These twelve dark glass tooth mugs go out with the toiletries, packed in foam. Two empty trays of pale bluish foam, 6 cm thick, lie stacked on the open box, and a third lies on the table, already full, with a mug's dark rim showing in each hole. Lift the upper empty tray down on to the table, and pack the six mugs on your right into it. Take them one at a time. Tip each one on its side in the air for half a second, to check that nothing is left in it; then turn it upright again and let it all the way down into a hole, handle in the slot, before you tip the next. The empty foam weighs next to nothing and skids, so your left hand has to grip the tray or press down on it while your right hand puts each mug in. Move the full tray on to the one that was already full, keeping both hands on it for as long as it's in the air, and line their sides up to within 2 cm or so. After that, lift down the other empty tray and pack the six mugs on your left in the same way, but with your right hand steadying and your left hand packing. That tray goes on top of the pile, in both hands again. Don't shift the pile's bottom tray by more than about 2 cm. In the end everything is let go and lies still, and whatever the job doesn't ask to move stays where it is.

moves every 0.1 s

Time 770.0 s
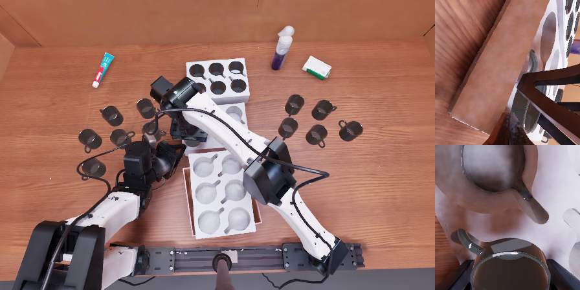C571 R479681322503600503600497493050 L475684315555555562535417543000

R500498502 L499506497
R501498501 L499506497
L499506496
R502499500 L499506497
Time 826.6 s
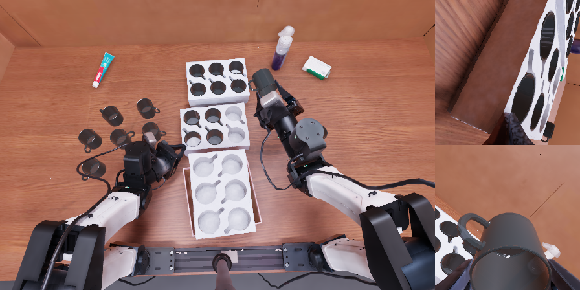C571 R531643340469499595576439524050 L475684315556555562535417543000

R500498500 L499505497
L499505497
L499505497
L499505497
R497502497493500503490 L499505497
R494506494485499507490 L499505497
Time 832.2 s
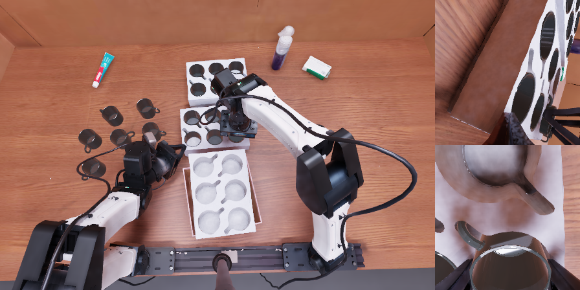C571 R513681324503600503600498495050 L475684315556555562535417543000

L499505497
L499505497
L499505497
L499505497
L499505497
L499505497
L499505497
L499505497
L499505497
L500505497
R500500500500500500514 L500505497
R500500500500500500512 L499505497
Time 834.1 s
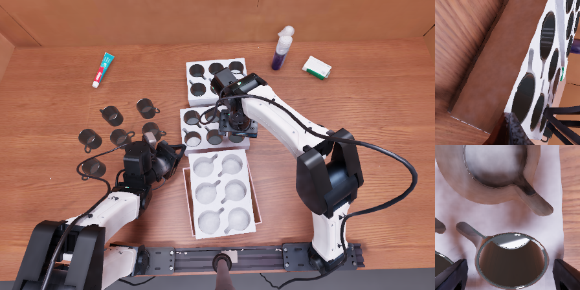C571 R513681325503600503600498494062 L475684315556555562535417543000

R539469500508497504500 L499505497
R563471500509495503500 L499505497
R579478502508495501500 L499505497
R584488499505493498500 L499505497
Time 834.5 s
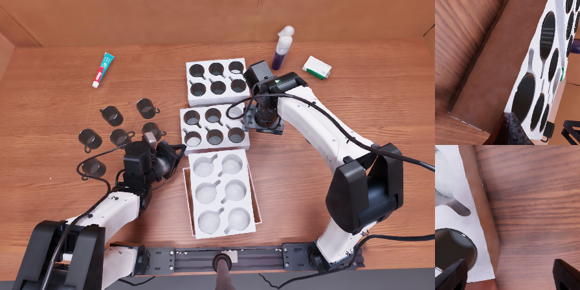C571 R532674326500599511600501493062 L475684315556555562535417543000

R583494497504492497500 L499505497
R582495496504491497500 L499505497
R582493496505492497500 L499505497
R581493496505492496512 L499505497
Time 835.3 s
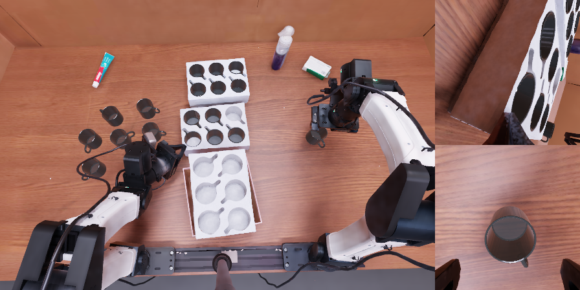C571 R578673326506599516600495495073 L475684315556555562535417543000

R502509493498494500500 L499505497
R501509494498496501500 L499505497
R501508493498498501500 L499505497
R501509493497498501500 L499505497
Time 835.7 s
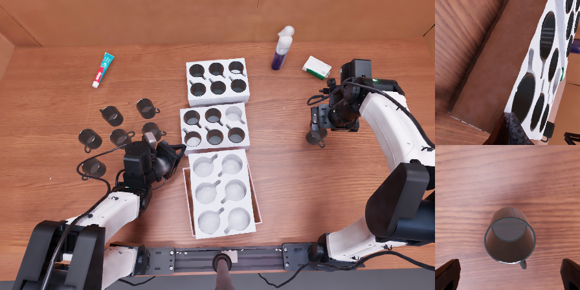C571 R578673327506599516600495499073 L475684315556555562535417543000

R501509493497498501500 L499505497
R501507494 L499505497
R500505495 L499505497
R500503497 L499505497
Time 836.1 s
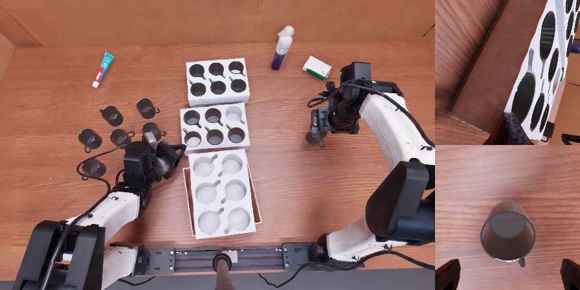C571 R579675325505599514600494501073 L475684315556555562535417543000

L499505497
L499505497
L499505497
L499505497
R499513505497501501500 L499505497
R499526510493501501500 L499505497
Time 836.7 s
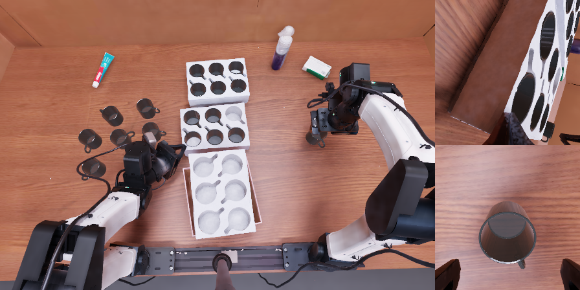C571 R579676325505599513600495501073 L475684315556555562535417543000

R499532509491501502500 L499505497
R499525510493500501500 L499505497
R499506513 L499505497
R499495514503500500500 L499505497
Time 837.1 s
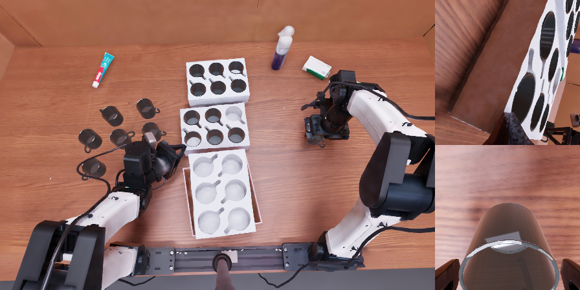C571 R579688324503600499600497501073 L475684315556555562535417543000

R499490514504501500500 L499505497
R499490513504501500500 L499505497
R499490512504500500500 L499505497
R499491511504500500500 L499505497
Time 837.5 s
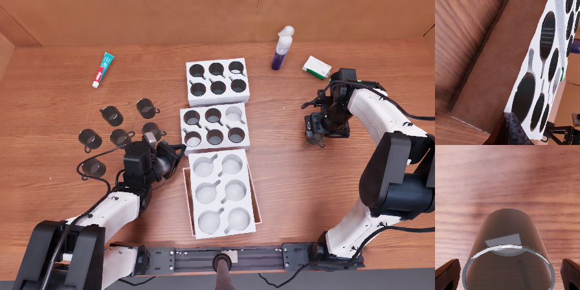C571 R579687326503600501600497501073 L475684315556555562535417543000

R499493508 L499505497
R499496505 L499505497
R499497503501500500464 L499505497
R500498502501501500464 L499505497
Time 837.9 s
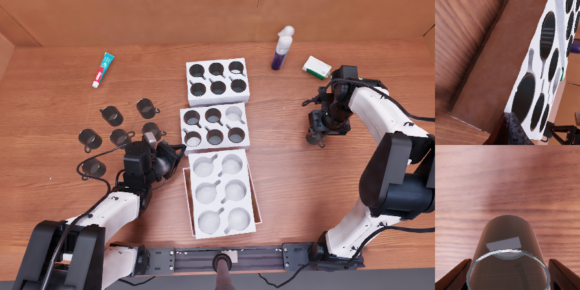C571 R579686327503600503600497501050 L475684315556555562535417543000

R500499500500501500483 L499505497
R500500499500501500491 L499505497
R500500499500500500491 L500505497
R500500499500500500491 L500505497
R500488500503500499490 L499505497
R500476500506500499490 L499505497
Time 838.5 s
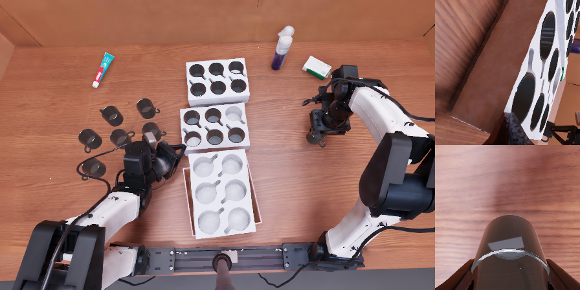C571 R579686327503600503600497501047 L475684315556555562535417543000

R494458504518499498490 L499505497
R487441509529498497490 L499505497
R478440510537496498490 L499505497
R472452508537494499490 L499505497
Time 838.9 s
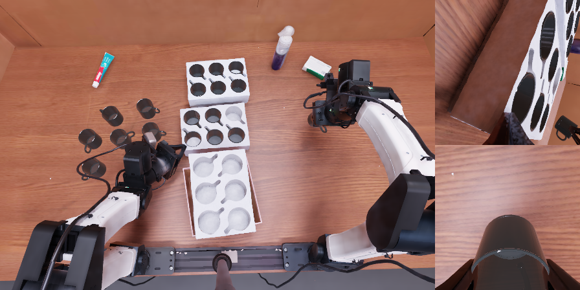C571 R575668334506592539600493502047 L475684315556555562535417543000

R470468503534494500490 L499505497
R469476501533494502490 L499505497
R469476502533495503490 L499505497
R470474502533495505490 L499505497
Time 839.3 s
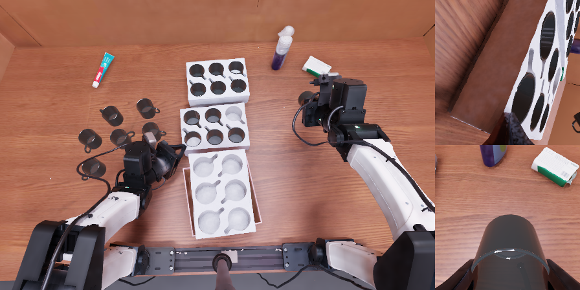C571 R566659338502569572599492506047 L475684315556555562535417543000

R470475503533495506490 L499505497
R471477503533495507490 L499505497
R471480502532494508490 L499505497
R472482502530494508490 L499505497
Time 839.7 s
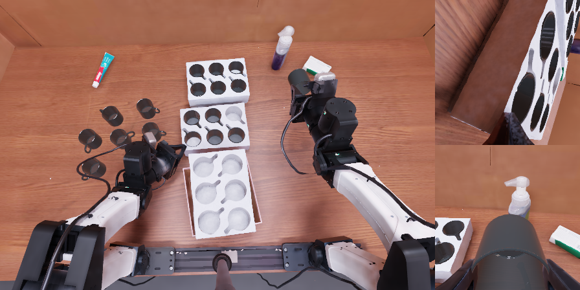C571 R554643344491520597599495510047 L475684315556555562535417543000

R476492502523495507490 L499505497
R480505501515496506490 L499505497
R489514498505498503490 L499505497
R496514497 L499505497
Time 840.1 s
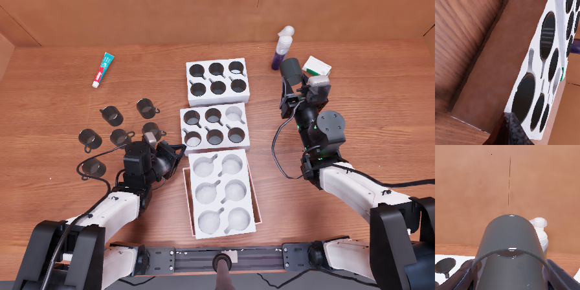C571 R548640346486499599599499514047 L475684315556555562535417543000

R500512496 L499505497
R500509495 L499505497
R500509495 L499505497
R500509495 L499505497
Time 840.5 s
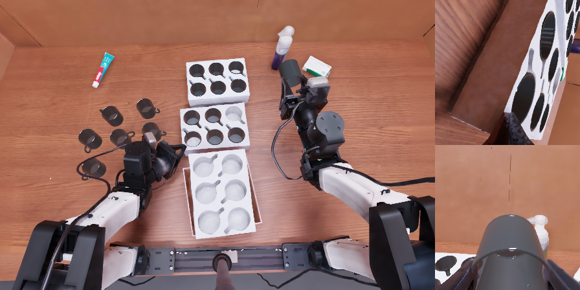C571 R548641345485500599599499515047 L475684315556555562535417543000

R500507497 L499505497
R501504498 L499505497
R501502499 L498505497
L499505497
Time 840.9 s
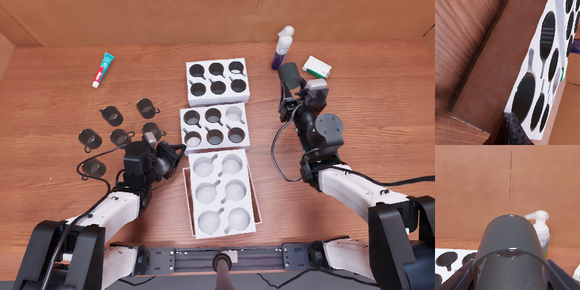C571 R548642344485500599599499515047 L475684315556555562535417543000

L499505497
L499505497
L499505497
L499505497
L499505497
L499505497
R492504499493498499490 L499505497
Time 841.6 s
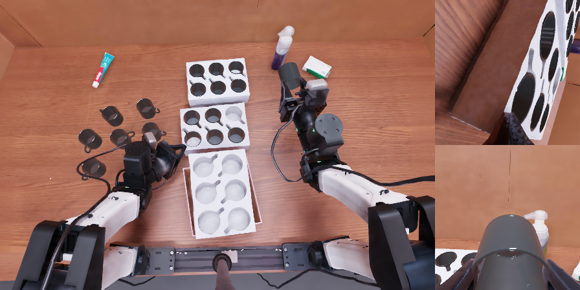C571 R548644344486503599599499515047 L475684315556555562535417543000

R484508498485496498490 L499505497
R472504497478493497490 L499505497
R465480500479492499490 L499505497
R459468504479491499490 L499505497
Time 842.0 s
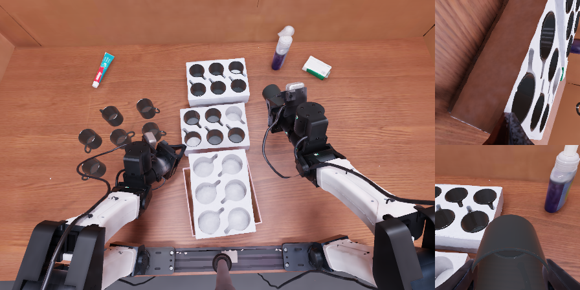C571 R541659341481540590598499521047 L475684315556555562535417543000

R458471504478492498490 L499505497
R456478504476492497490 L499505497
R455490505473492495490 L499505497
R456499505471493493490 L499505497
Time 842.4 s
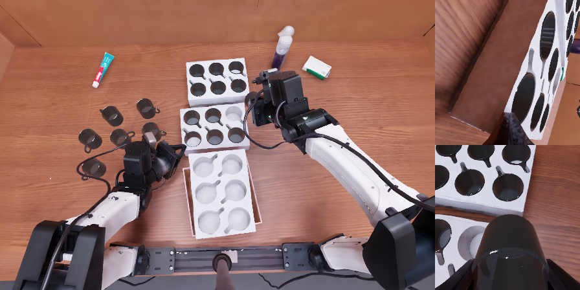C571 R528658339479572566595501530047 L475684315556555562535417543000

R455500505471494492490 L499505497
R461503507477495493490 L499505497
R468509509482497495490 L499505497
R481511508489499497490 L499505497
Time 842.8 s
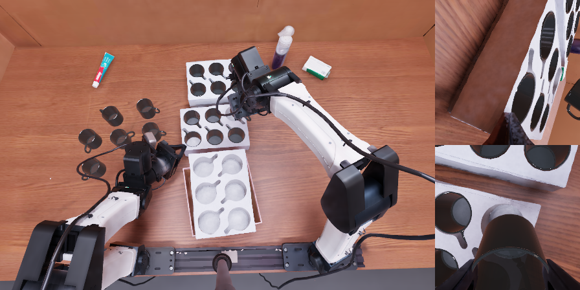C571 R516664339487593534594500535047 L475684315556555562535417543000

R489510507494500500490 L499505497
R493500505 L499505497
R495492505 L499505497
R495489505501499503490 L500505497
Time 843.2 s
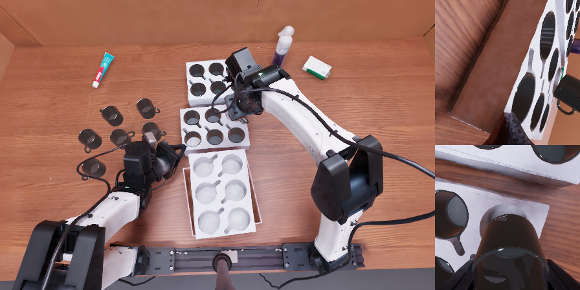C571 R514670340490595528594500535047 L475684315556555562535417543000

R495489505501499503490 L499505497
R495490504501499503490 L499505497
R495490504501499503490 L499505497
R496492503 L499505497
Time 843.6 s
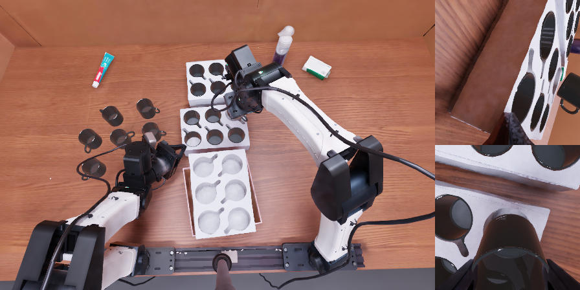C571 R514668341488595529594501535047 L475684315556555562535417543000

R497495502 L499505497
R499498501 L499505497
L499505497
L499505497
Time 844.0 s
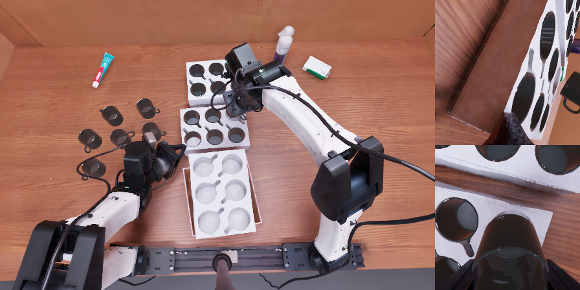C571 R513667341487595529594502535047 L475684315556555562535417543000

L499505497
L499505497
L499505497
L499505497
R500504500499501499490 L499505497
R500508501 L499505497
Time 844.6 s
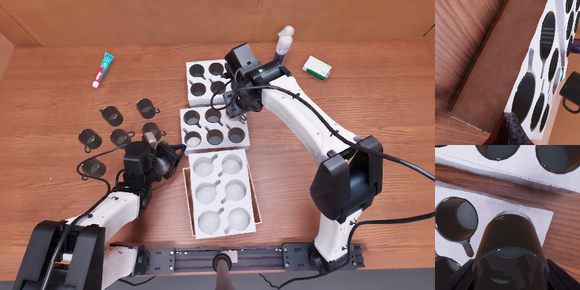C571 R513667341487595529594502535047 L475684315556555562535417543000

R500510501498502499490 L499505497
R501510500 L499505497
R502509500498501499490 L499505497
R503508499 L499505497
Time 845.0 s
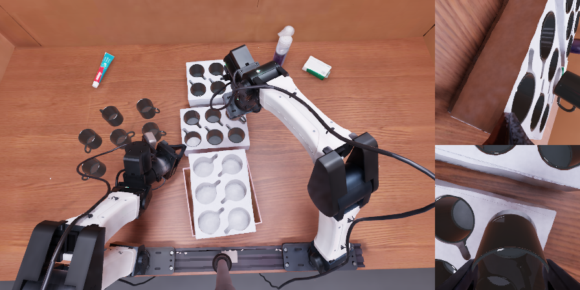C571 R513670341488596527594502535047 L475684315556555562535417543000

R503509499498501499490 L499505497
R502510498 L499505497
R502511498498501498490 L499505497
R502512497497501498490 L499505497
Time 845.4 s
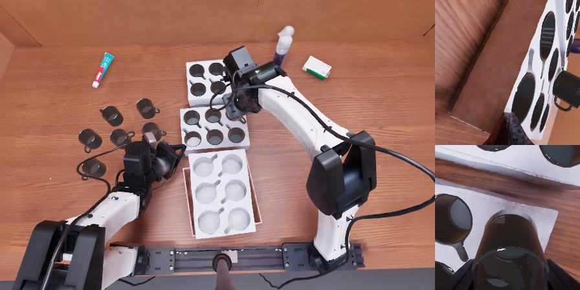C571 R513672341489596526594501535047 L475684315556555562535417543000

R502513498496501497490 L500505497
R502513498495501496490 L500505497
R501513499492501494490 L499505497
R501512501490501493490 L499505497
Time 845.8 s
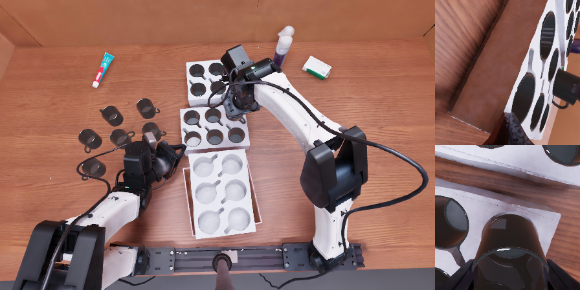C571 R513673341491597522594501535047 L475684315556555562535417543000

R500514503488501492490 L499505497
R499516505487501492490 L499505497
R499521506490501494490 L499505497
R498525506493501495490 L499505497
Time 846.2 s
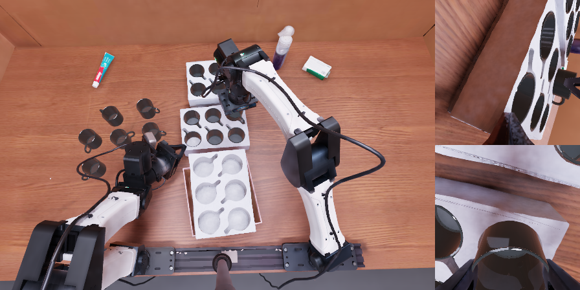C571 R512678343499600506594499535047 L475684315556555562535417543000

R500516503497501497490 L499505497
R500505502 L499505497
R501498501 L499505497
R501498500 L499505497
R501498500 L499505497
R501498500 L499505497
R501498500 L499505497
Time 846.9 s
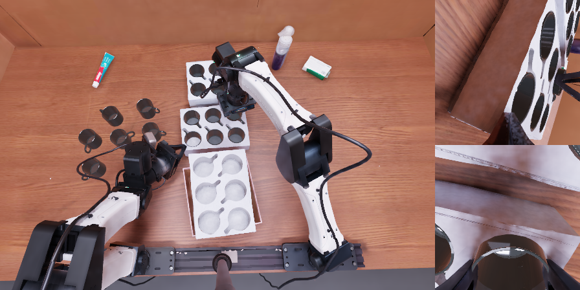C571 R511682344500600504594499535047 L475684315556555562535417543000

R501498500 L499505497
R501498500 L499505497
R501498500 L499505497
R501498500 L499505497
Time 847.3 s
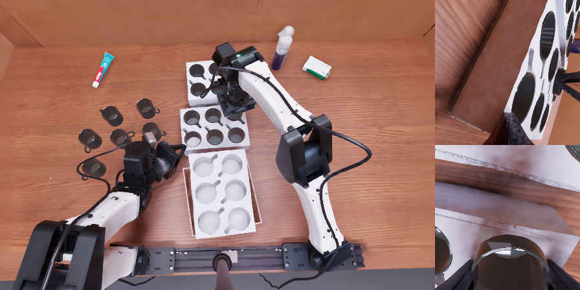C571 R512682344501600504594498534047 L475684315556555562535417543000

R500498500 L499505497
L499505497
R500498500500500500516 L499505497
R500498500500500500516 L499505497
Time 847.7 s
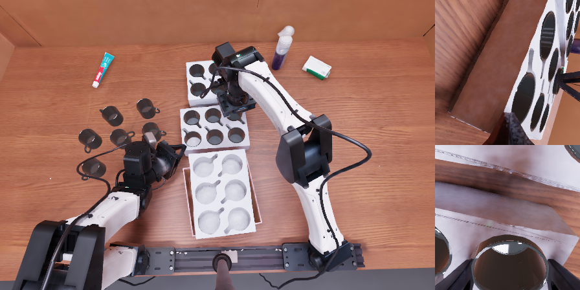C571 R512682344501600504594498534056 L475684315556555562535417543000

R499498501501500501510 L499505497
R500498501 L499505497
L499505497
L499505497
R500490500502500501500 L499496496501499500500
R500481500503500502500 L498488496504499499500
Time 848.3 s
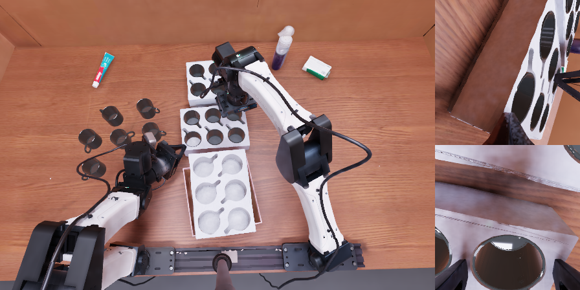C571 R512681344501600504594498534061 L475684315556555562535417543000

R509473502510509505500 L497471497511499499500
R518466505516518508500 L497457499516499499500
R522475501513521506500 L498454508514502511500
R525490501507521504500 L499450521514505523500
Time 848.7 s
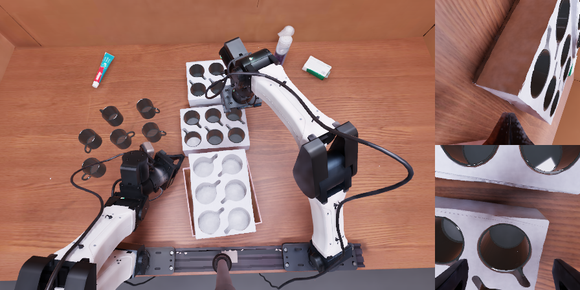C571 R513672345495598520597500524061 L473684307555559559537420547000

R520507500501515501500 L500448535513509532500
R514514497498509499500 L501445544515513535500
R508509497498505499484 L500452545512516536500
R506504499499503499484 L500462542508518535500
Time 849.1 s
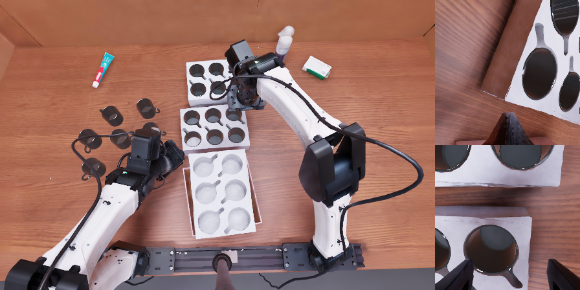C571 R517673345496598522599501513049 L473682309536583542572446544000

R506503499500502499492 L501465541505520533500
R506503499 L502465541504522531500
R505503499 L503466542503525529500
R504499500 L504468542502526527500
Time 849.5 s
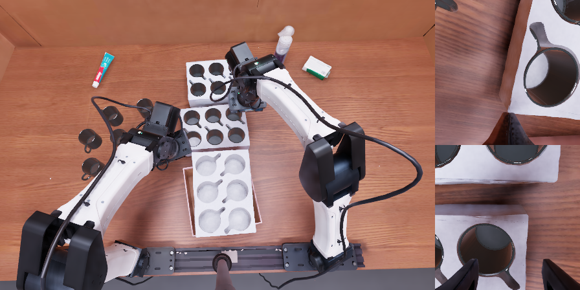C571 R518675344497598521599500512046 L471683311517596522592477531000

R502497501 L504473540503523520540
R501497501 L505478538504519514540
L505478533508512508529
L507475530512507503507
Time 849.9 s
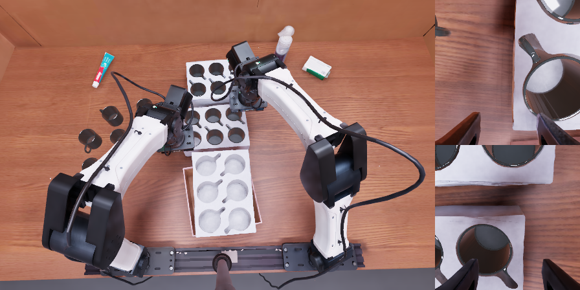C571 R518674344497598522599500511046 L470685313501600507599498511044

L508472527513503500500
L508471527513501498500
L509472527513501498500
L509472527513500498500
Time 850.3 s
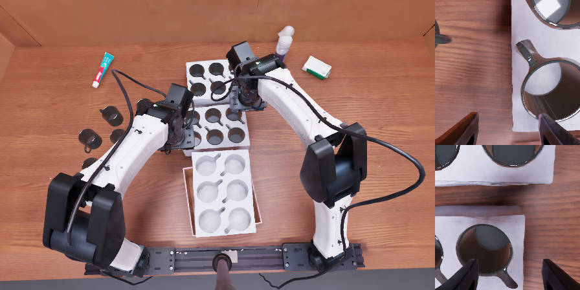C571 R518674344497598522599500511046 L470683316500599510600499509045

L507476523512500498500
L505482515508500498500
L502488507505499499500
L502490505504500499500
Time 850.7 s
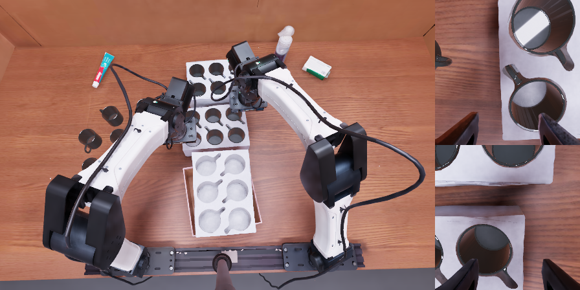C571 R518674344497598522599500511046 L472679320501599517600498508045

L501492503
L501495502
L500498501
hold
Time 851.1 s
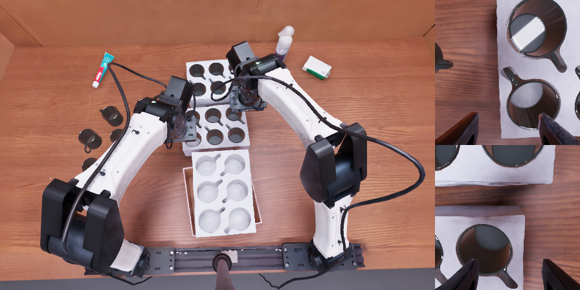C571 R518674344497598522599500511046 L472678321502598519600497508045

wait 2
R501512500498500499500 L501513499496499501500
R503523501495500498500 L501525498493499502500
R503530499493500497500 L501532498491499503500
R503537498492500496500 L500537497489499503500
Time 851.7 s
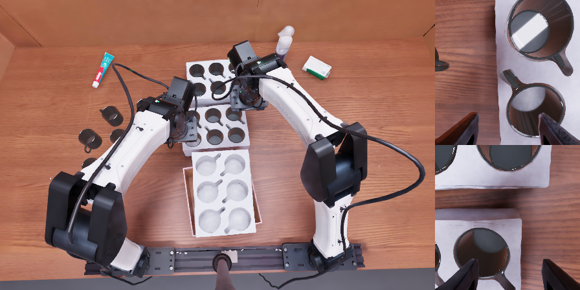C571 R519675345497598522599500511046 L472682321500599515600498508045

R501543497491500496500 L500535497489499503500
R500544497491499496500 L500532498490499503500
R500536498492499496500 L500524498492499502500
R500529498493500497500 L500518496494499502500
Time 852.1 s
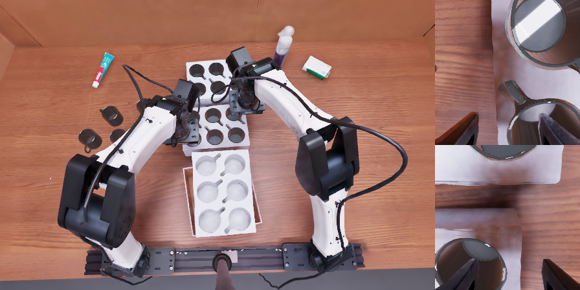C571 R519682345500599517599498510046 L472688321498600509600501508045

R499522499495500498500 L500513496496499501500
R499517500496499498500 L500512497496499501500
R499516499496499498500 L500512496496499501500
R499516500497500498500 L500512496496499501500
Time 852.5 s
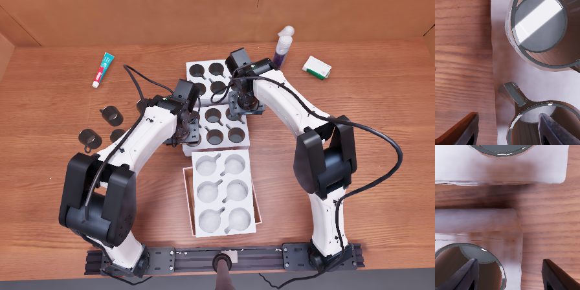C571 R519684345501599515599498511046 L472689320498600508600502509045

R499514499497500499500 L499510496496499501500
R499509499 L499507497
R499502500500499500463 L500504498498500500463
R498499501500500500463 L500501499499500500463
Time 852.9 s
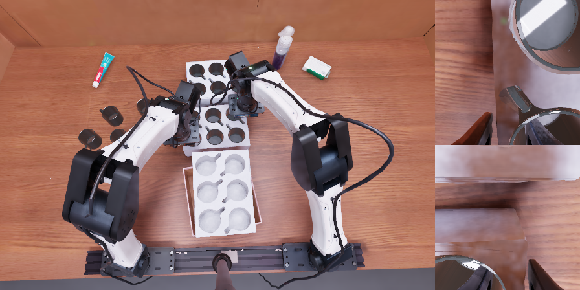C571 R519687344501599513599497511021 L472691320497600506600502509020

R499499501500500500484 L500500499500500500484
R502499501500500500493 L498500499500500500495
R502500501500500500493 L497500499500500500495
R502500501500500500493 L498500499500500500495
L498500499500501500504
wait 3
